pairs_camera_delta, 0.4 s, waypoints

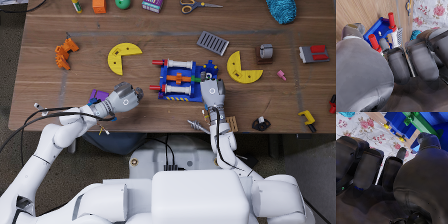R 150 -126 1279, 8 -40 91, -11 91 41, 31, tips -58 -148 230, -56 -186 229, -25 -142 130, -7 -150 124, 12 -154 121. L -143 -79 1222, -2 -50 86, 87 -44 -24, 35, tips -55 143 227, -55 187 228, -20 146 129, -1 148 123, 18 153 118. Camera 1279, 0 -29 -96

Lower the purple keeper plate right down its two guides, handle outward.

R: position x=+0 y=+0 z=+0 grip=+3 thumb thumb_x=+0 thumb_y=+0 thumb_z=+0 index index_x=+0 index_y=+0 index_z=+0 | L: position x=-73 y=+42 z=+23 rotation rx=+15.0 ry=-6.5 rz=+18.0 grip=+2 thumb thumb_x=+0 thumb_y=+0 thumb_z=+0 index index_x=+0 index_y=-1 index_z=+0
